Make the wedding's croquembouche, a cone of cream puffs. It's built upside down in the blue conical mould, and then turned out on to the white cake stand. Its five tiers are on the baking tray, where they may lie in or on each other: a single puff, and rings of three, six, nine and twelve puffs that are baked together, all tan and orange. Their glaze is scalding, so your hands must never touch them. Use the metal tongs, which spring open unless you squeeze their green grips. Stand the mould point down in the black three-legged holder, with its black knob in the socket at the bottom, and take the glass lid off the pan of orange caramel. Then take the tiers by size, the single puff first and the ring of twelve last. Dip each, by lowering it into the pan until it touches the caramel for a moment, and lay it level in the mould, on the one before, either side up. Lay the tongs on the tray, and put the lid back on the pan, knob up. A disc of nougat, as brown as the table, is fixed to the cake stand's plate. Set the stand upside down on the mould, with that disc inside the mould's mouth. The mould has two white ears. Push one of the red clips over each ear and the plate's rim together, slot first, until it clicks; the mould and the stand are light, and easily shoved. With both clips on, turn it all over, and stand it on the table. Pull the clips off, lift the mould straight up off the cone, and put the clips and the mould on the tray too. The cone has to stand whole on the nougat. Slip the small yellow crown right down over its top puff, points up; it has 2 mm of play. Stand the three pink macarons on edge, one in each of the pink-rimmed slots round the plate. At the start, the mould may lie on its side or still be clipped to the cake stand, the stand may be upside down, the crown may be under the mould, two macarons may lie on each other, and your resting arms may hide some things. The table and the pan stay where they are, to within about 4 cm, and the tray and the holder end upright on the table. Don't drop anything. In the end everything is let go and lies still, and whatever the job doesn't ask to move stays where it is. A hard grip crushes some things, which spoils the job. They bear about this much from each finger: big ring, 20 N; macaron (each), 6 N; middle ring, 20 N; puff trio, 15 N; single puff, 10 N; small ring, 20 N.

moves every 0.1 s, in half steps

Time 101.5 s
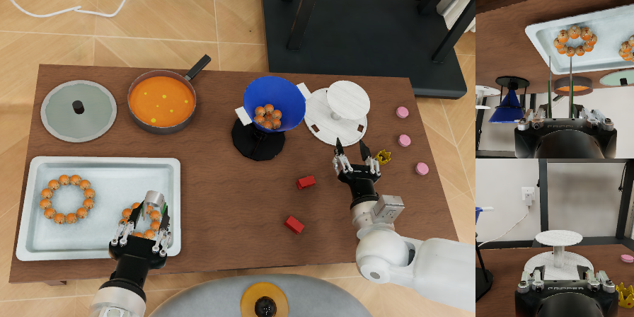C564 R607694361502524597600499498054e669620257 L497675307517545588402499519041e419589207

hold
L502516496498502500500
L502528496496502500500
L500532496494502502500
L502526498
L502518500
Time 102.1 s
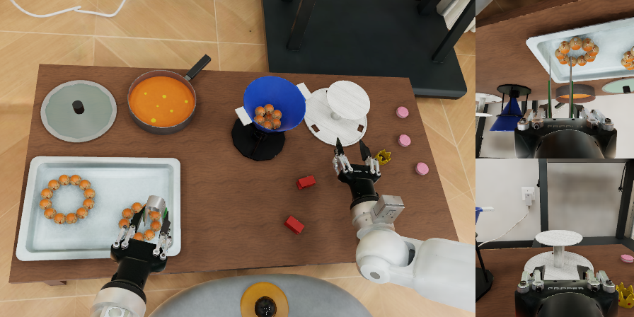C564 R607694361502524597600499498054e669620257 L498681306518548586402500521041e420591207

L500514500
L500514500
L500516500
L500516500
L500512500
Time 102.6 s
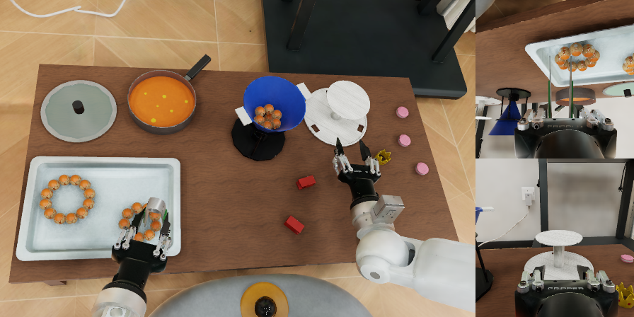C564 R607694361502524597600499498054e669620257 L498684307518548586402499521041e421593208

L500506498500500500480
L500502498500500500480
L500502498500500500485
L500502498500500500488
L500502498498500500488
